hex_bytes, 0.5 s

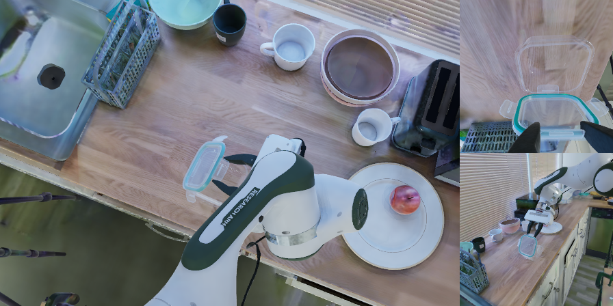R -9 986 185, -67 68 32, -44 -1 -90, 50. Camera 1148, 0 97 22, 100 0 0

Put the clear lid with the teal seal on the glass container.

B1780182E7FC7F8803722
